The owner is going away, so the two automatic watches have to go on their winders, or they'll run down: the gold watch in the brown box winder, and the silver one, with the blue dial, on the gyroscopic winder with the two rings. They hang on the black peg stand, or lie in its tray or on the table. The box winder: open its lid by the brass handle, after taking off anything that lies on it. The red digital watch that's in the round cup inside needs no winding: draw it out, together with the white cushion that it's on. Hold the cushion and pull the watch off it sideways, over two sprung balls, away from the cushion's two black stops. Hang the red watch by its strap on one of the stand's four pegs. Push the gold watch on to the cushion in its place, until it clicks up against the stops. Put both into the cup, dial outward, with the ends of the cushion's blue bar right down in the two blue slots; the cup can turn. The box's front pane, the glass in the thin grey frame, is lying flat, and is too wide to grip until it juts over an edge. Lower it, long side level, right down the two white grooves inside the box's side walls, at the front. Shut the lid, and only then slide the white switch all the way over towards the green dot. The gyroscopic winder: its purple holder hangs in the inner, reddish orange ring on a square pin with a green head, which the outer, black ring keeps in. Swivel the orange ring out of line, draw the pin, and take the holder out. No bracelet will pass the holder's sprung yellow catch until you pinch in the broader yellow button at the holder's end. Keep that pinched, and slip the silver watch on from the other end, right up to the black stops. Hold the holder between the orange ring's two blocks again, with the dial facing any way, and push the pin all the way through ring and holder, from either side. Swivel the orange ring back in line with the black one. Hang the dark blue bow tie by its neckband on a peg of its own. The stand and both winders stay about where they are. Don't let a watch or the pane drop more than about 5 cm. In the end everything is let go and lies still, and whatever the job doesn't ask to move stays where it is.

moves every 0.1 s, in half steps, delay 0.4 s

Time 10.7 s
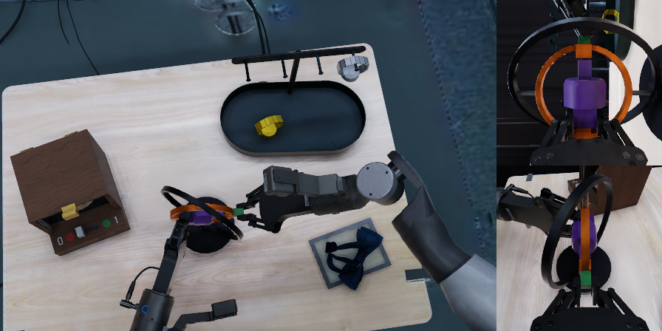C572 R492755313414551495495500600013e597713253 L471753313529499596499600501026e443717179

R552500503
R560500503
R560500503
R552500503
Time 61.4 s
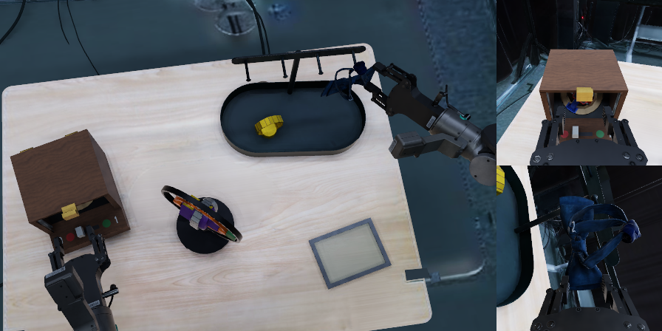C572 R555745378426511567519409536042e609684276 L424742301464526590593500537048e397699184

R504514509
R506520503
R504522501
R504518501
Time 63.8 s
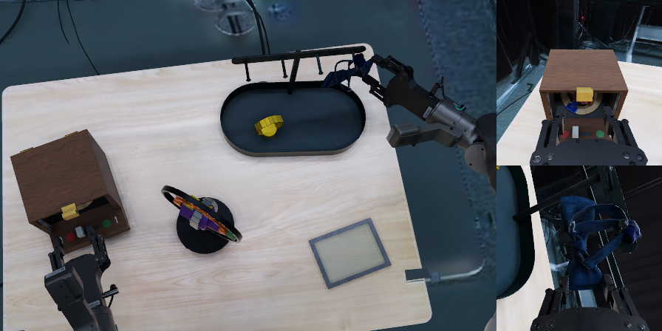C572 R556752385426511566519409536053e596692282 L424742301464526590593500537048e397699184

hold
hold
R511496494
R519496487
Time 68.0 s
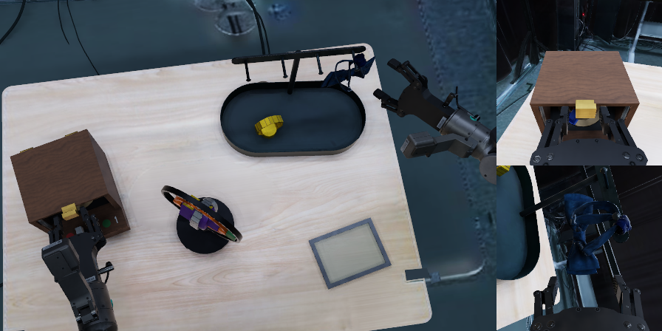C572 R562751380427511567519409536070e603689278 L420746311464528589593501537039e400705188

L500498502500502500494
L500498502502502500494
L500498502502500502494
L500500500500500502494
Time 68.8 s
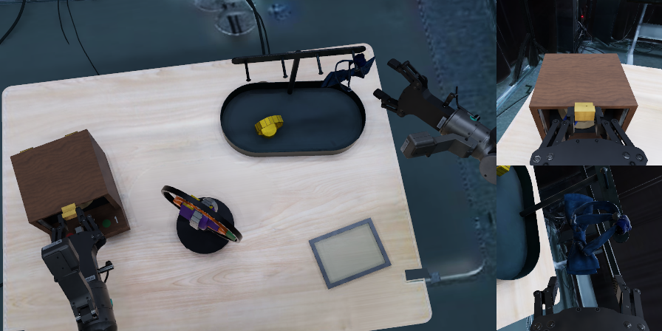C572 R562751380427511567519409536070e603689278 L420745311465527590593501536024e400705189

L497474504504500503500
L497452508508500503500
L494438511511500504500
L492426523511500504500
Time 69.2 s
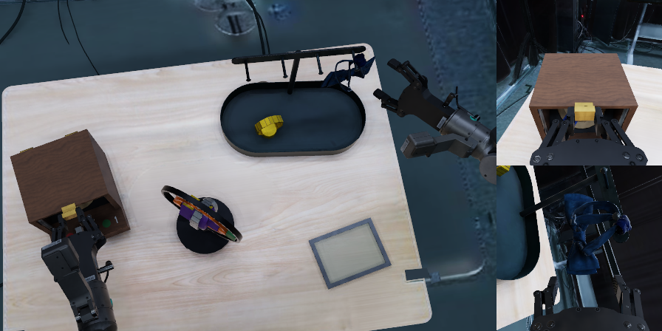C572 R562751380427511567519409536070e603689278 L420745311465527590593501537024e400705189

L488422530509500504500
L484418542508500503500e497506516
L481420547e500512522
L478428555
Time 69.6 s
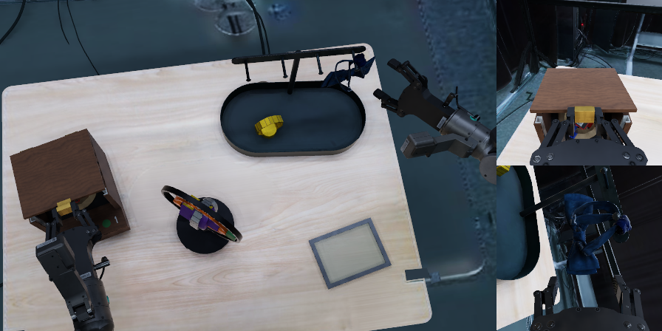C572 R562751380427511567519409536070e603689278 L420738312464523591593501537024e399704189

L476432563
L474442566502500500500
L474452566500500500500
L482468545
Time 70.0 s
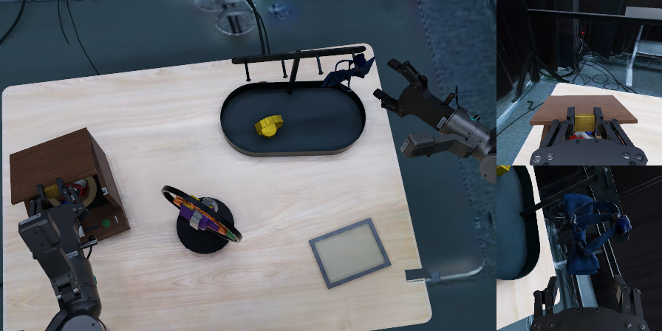C572 R562751380427511567519409536070e603689278 L417723320464520591593502537024e397705193

L481476547496500497500
L477480561491500494500
L481482549492500497500
L481490547494500497500
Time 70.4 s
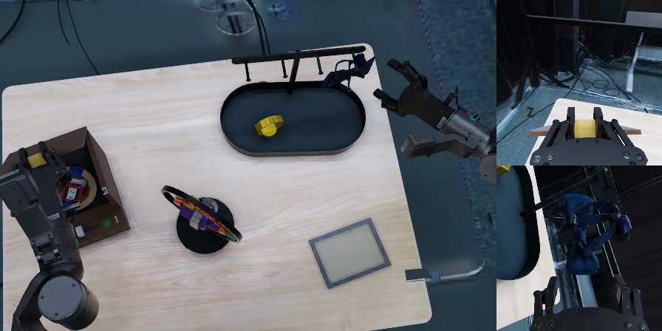C572 R562751380427511567519409536070e603689278 L412714332464521591593502537024e397708202

L481496551492500497500e515516552
L481498549492500497500e515516552
L489498528
L491502525496500499500
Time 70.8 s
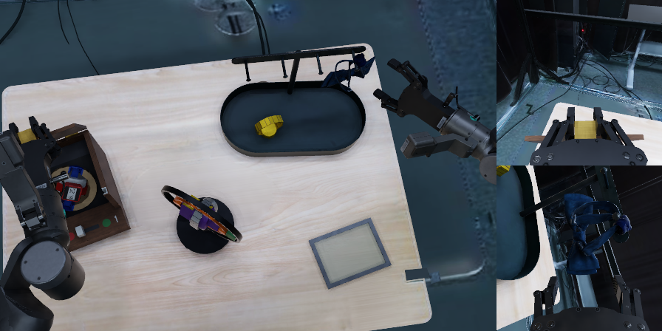C572 R562751380427511567519409536070e603689278 L409711341464527589593501537024e398711211

L491506525496500499500
L491506525496500497500
L492506521496500497500
L495506517496500499500
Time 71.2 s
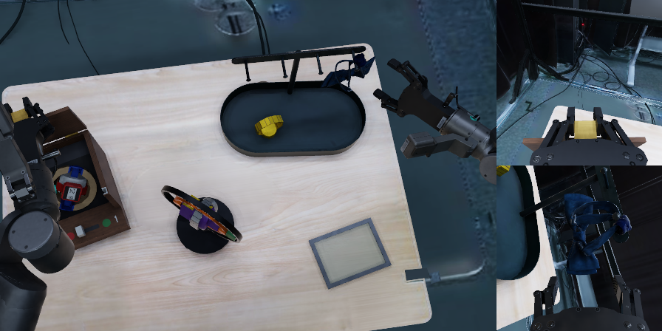C572 R562751380427511567519409536070e603689278 L406711349465531588593501537024e400713219

L495508515
L495508515496500499500
L495508515
L496508511496500499500
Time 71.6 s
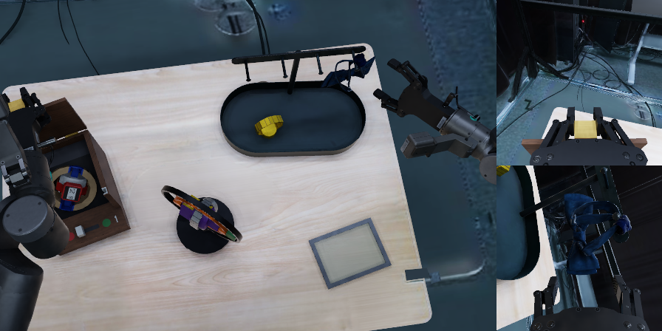C572 R562751380427511567519409536070e603689278 L404712353465534587593501537024e400713223

L499506506
L500504502
L500504500
L502504500
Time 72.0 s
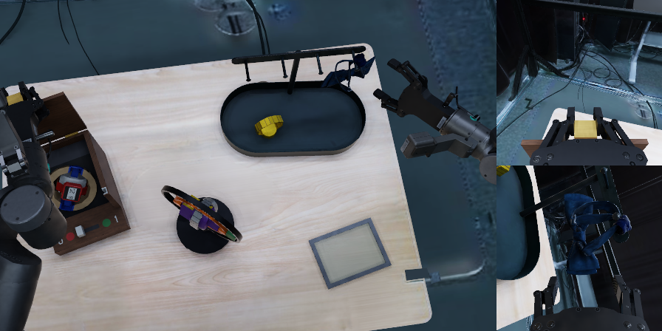C572 R562751380427511567519409536070e603689278 L403712355465535587593501537024e400713226

L502504500
L500504500
L500504500
L502504500
L502504500
L502504500
L502504500
L500504500
L500504500
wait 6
L500502500500500500522
L502504500500500500522
L500498500500500500515
L498496500
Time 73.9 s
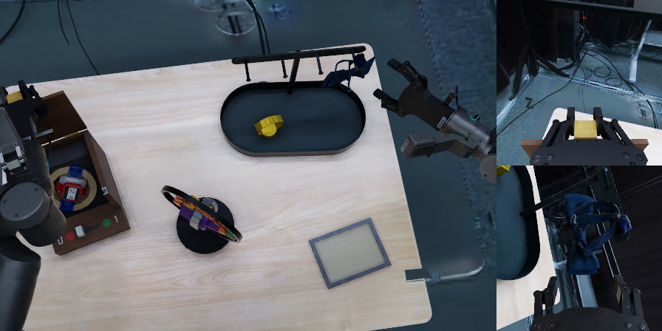C572 R562751380427511567519409536070e603689278 L403712356465536587593501537024e401713226

L498494502
L498492502
L498492502
L509480475500502500500
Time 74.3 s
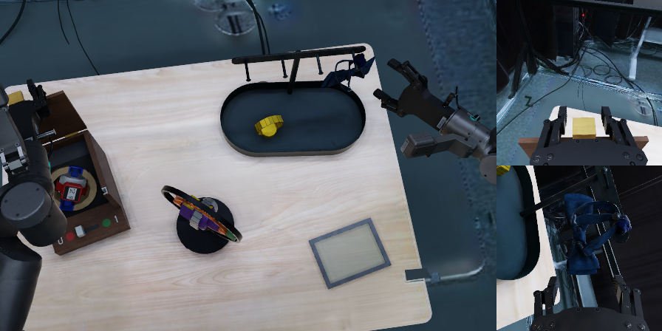C572 R562751380427511567519409536070e603689278 L403714356466537586593502536045e401713226

L518468448
L519464440500502500500
L519474438492510501506
L518476434485516503506
L510476443489512504500
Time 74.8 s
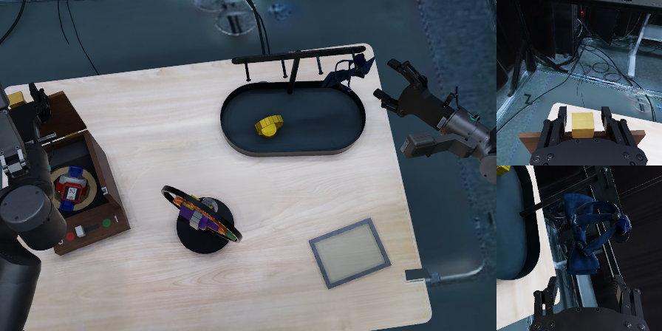C572 R562751380427511567519409536070e603689278 L405713353467539586593502536045e400713225

L504506454488508510500e486486467
L500538457483506515500
L498542465485506514500
L501548472487506514500
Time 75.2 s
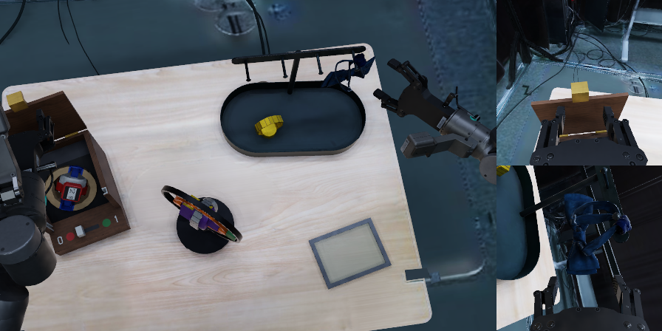C572 R562751380427511567519409536070e603689278 L409710340474546585596504527050e397711217

L505558474485506514500
L508562477486506512500
L506562477485508514500e479474490
L511566475483510513500e479474494
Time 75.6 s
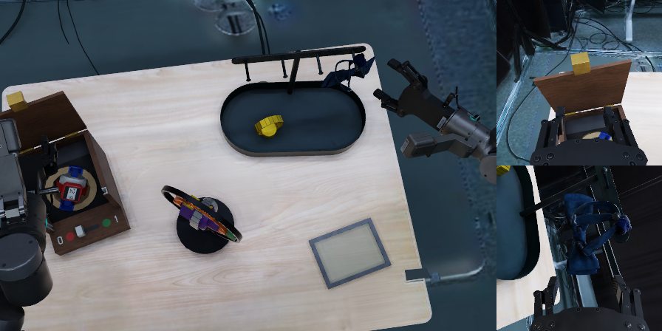C572 R562751380427511567519409536070e603689278 L409717333473553581596515522050e394708211

L510560477485508514500
L513560476484510511500
L515560474484510511500
L512552478486510512500
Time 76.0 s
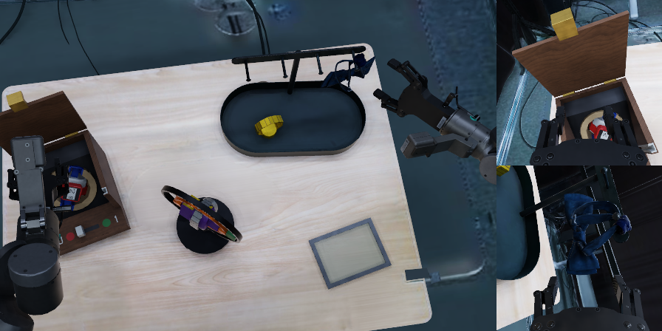C572 R562751380427511567519409536070e603689278 L411730328473559576596526514050e392705208

L510532488491506506500
L506520491493506505500
L507518493495506505500e486486510
L508520491495506505500e486484512
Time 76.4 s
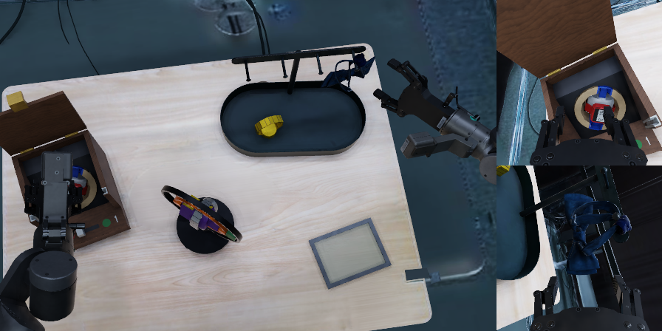C572 R562751380427511567519409536070e603689278 L414743323473566570594535504050e390702208

L505514495497504506500
L503508496497504504500
L502506498497502504500
L502506500497502504500
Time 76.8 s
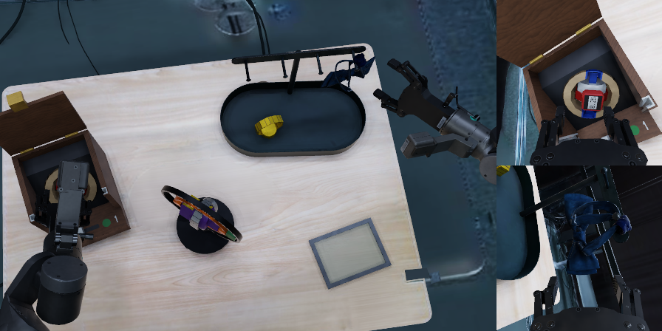C572 R562751380427511567519409536070e603689278 L416749320474569567593538497050e389701209

L504506501e492490511
L504506499500502502500e488486512
hold
L499496504
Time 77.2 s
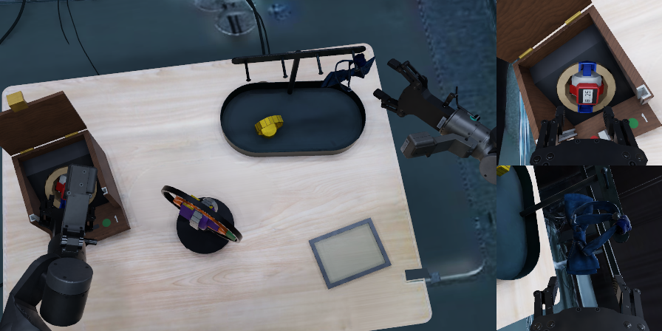C572 R562751380427511567519409536070e603689278 L417752318473571565591540493050e388700210

L499492506
L499492506
L499492506
L499492506
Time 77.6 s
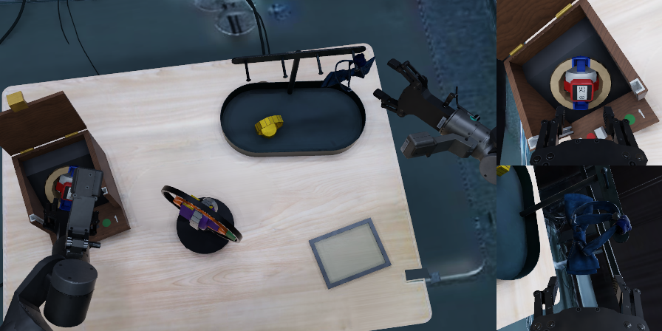C572 R562751380427511567519409536070e603689278 L418755317474572564591541491050e387699211

L499492506
L499494504
L500496502
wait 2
L499500506
L498502510
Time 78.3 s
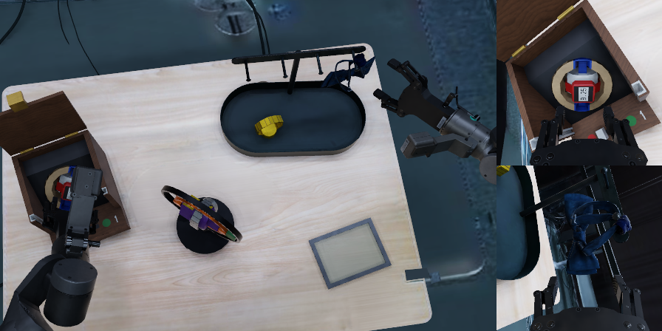C572 R562751379427511567519409536070e603689278 L417754317473572564591541491050e387699212

L498506512
L498508512
L494520519
L489532528e500502522
R481486480489502504500 L490528523e498500520
R464474461478504508500 L491518517
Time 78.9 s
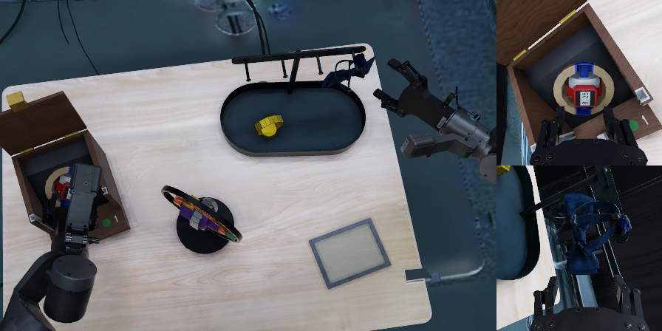C572 R562751379427511567519409536070e603689278 L417754319473571565591541492050e387700212

R458466460480502511500 L496512509
R450464460477502512500 L499506504
R449464458474504511500
R454466463480502511500
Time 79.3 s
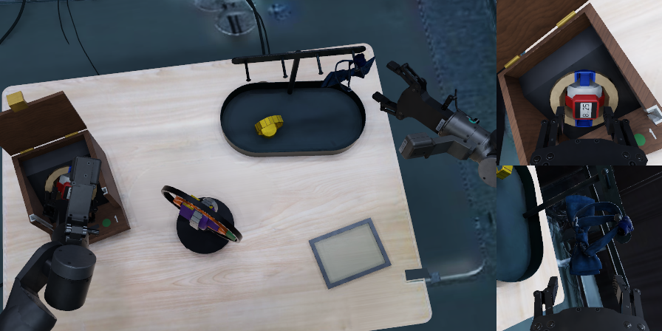C572 R561751377428514568521411541070e607686276 L415759324473571565591541492050e387700216

R452466465480502511500 L502502500500502500460
R448466462476504510500 L502502500500502500460
R452464465480504509500 L498502500500500500462
R449464466480504511500 L498500500500500500468
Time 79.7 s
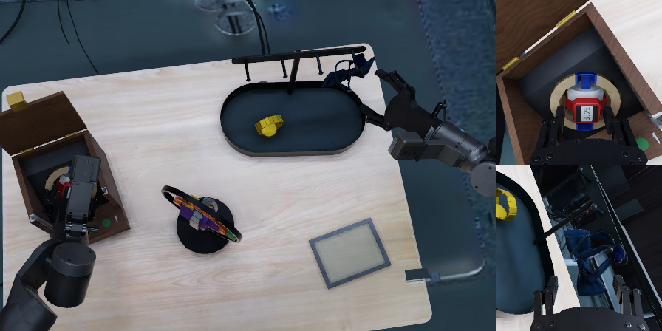C572 R552745369429521567529421554070e617677269 L415760324473571565591542492050e387701216

R445462468475504512500 L498502500500500500468
R447462470480502511500 L498502500500500500468
R448460472480502511500 L501492492
R445462470476504510500 L505484483
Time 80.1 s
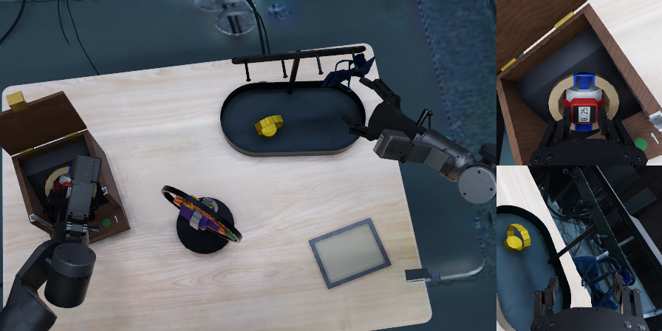C572 R544740363430526566534431564070e620672264 L415760325474571565591541491033e387700217

R446462474480504511500e504500491 L508480481
R444462474480504511500e501504494 L509474475
R444464472475504512500 L512466468
R444462472480502511500 L512466468
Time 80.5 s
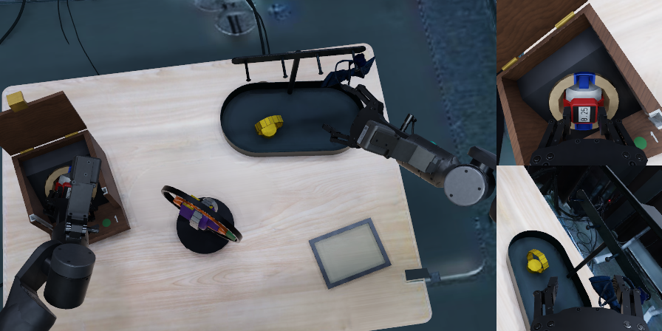C572 R534734356431534563542448574070e623669261 L415759324474571565591541491033e387700216

R443462475482502511500 L509470473506504501490e478466486
R438460474477504512500 L502472476512506502490e471448481
R443462477480504511500 L500480476512506502490
R443460477482502509500 L502488480516508501490
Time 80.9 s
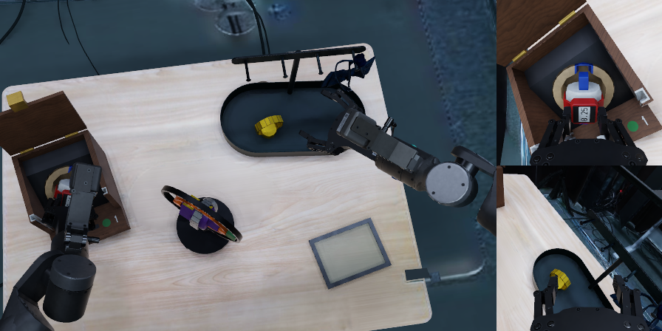C572 R525728351430539560548463579070e623668260 L417754319474571565591541492033e386698213

R439462477478504510500 L497488483522512502490
R441462477480504511500 L495494481520512502490
R441462477480502511500 L495496481520510504490
R439462477478504510500 L497494483522510504490
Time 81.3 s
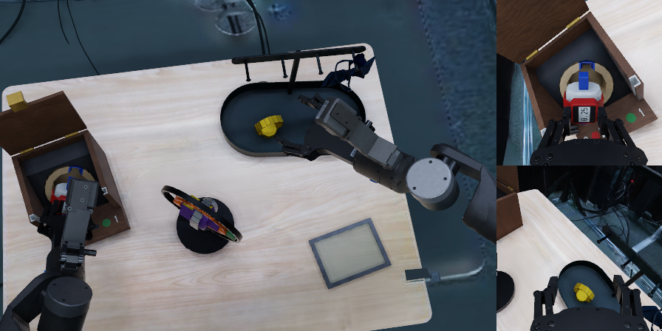C572 R513722346430544556554482582070e622669264 L418748315476564572590543493033e381689209

R441460479482504511500e477524526 L495498485520508504490
R442462475482504511500e475528528 L494496487520508504490
R440466473475504512500 L496490489522508502490
R443466475478502510500 L496492489520506504490
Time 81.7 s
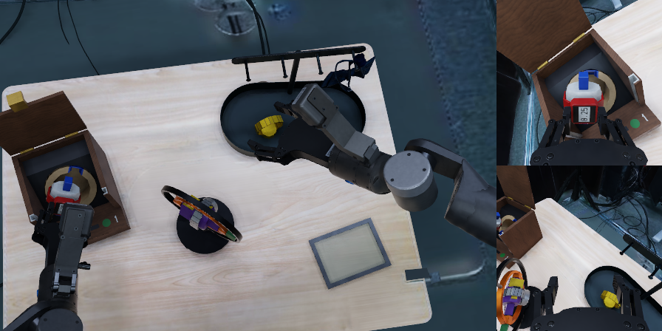C572 R503717341428548551557498582070e619670268 L417744314480552583589545493033e377679206

R445464480480504511500 L497492491521506506490
R441462477478506510500 L499488494524506504490
R443466477480504509500 L499490494522506504490
R445466478482504511500 L501488496522504504490
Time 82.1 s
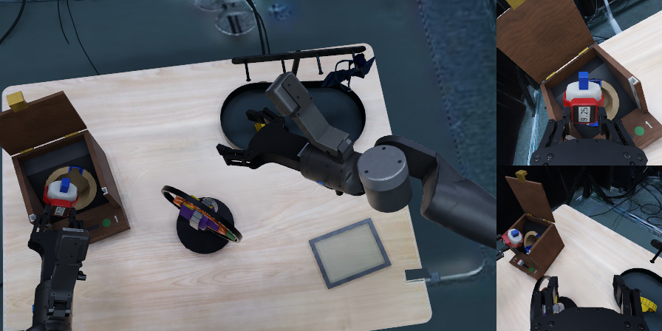C572 R491710336427551545560516579070e614674274 L417741312485536592588547496033e376675205

R443466475478506510500e453526532 L505484497526504505490
R447466478480504511500e454524530 L505486497522504504490
R445468476478504510500 L504488499521502506490
R443470475476506510500 L509480504525502507490e524544480
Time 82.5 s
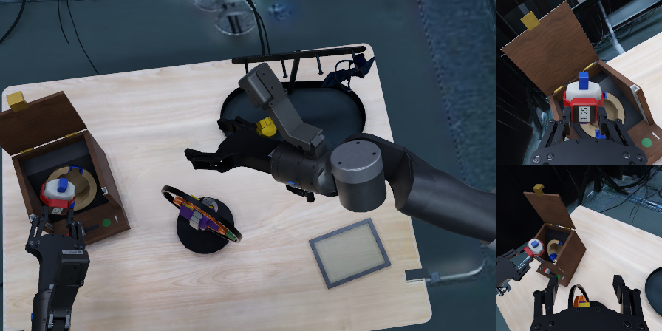C572 R479704330425553539561534572070e606677282 L417737311489517598586551500033e377677203

R447468476480504511500 L509482506524502504490
R473480491491502506500 L511478506527502507490
R494492501 L517470509533502510490
R499496504 L524466514537500511490
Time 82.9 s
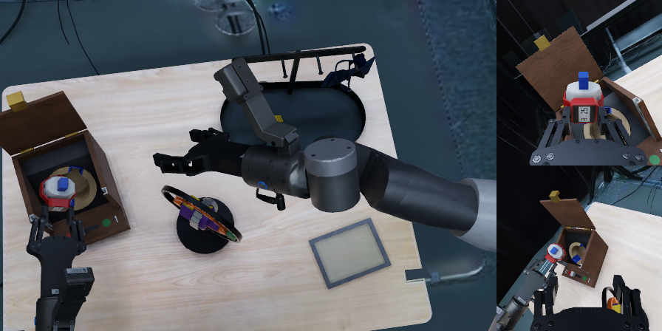C572 R470699326423554534561548564070e598681287 L419733311492502600584554506033e379682202

R499496504e494510499 L529464518536500513490e552572495
R500496502e494512499 L535464521536498513490e559574499
L533462522536496515490
L540462526536496515490
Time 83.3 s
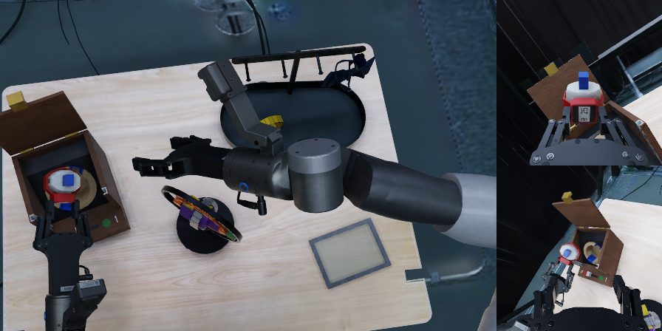C572 R463696322421553530559556558070e593682291 L423727313496477597581557517033e386694199

L546462527534496514490e566566526
L554464526534494516490e576564528
L550466527534492516490
L529478519521494510490
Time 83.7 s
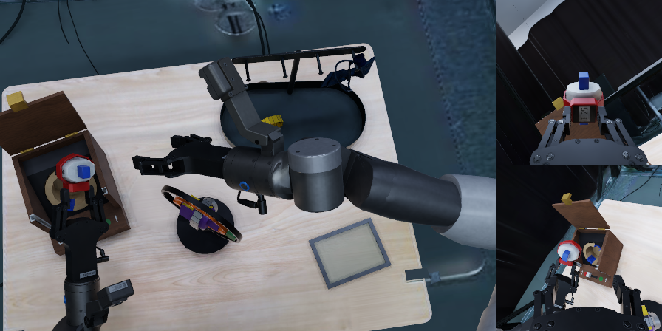C572 R463695323421553530560556558070e592683290 L431719316500452588574559533033e397707201

L527482517515496509490e545528520
L536484515516496511490e553530520
L531484518517494507490
L522486514515496507490
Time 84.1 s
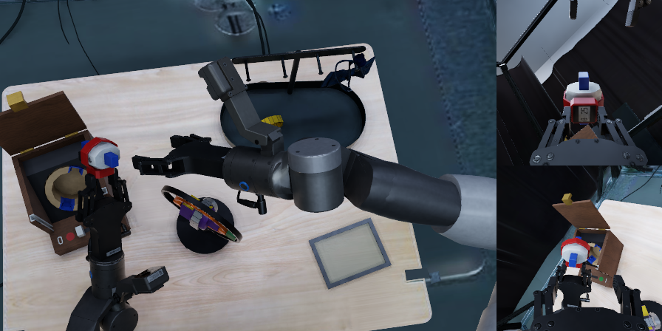C572 R463695322421553530559556558070e592683290 L442712321504434575566558548033e409719208

R491506504e486514501 L511492508508498503490
R485510505e481518503 L501498504e526510492
R485510505 Le529510485
R489508506 L494502499
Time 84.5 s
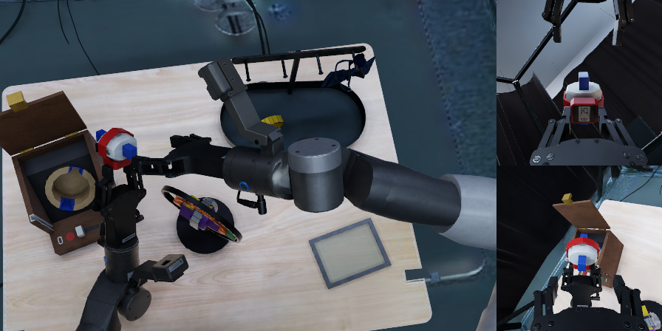C572 R463695322421553530559556558070e592683290 L448709323507427568561557555033e416723212

R491510506 L496502499
R491510504
R491510504 Le522506490
R489508504 Le527508487
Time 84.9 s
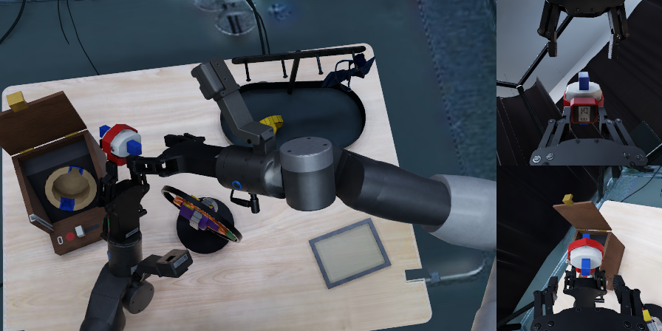C572 R461696323421553530559556558070e590686291 L450708324508425565560556557033e421725213

R493506503 L496502499
R498504502
hold
hold
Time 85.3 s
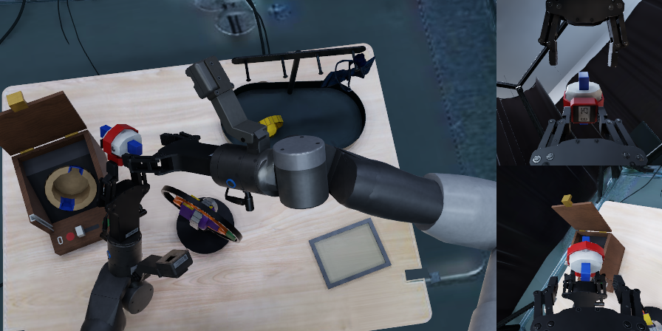C572 R459698324421553530559555558070e588686292 L450708324508425565560556557033e423725212

hold
R495504503498502498500
R489506506
R486504508500502498500
R488504510500504498500
R482508511
